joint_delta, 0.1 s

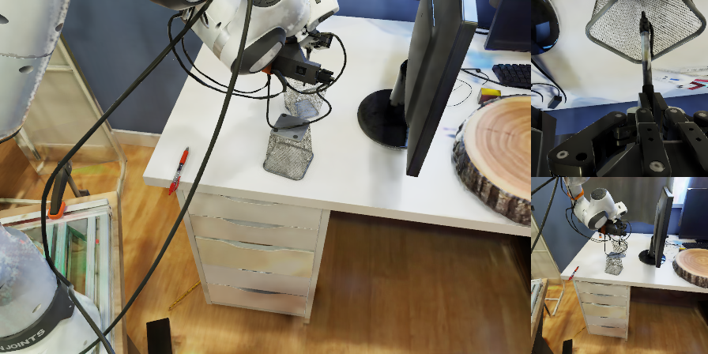R joints 17 38 26 -118 10 197 -28, 554 494 188, 44 55 -71, -78 63 1, 10. Camera 251 -308 745, 16 62 -77, 97 -25 0

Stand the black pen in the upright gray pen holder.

R511580490540483541483490
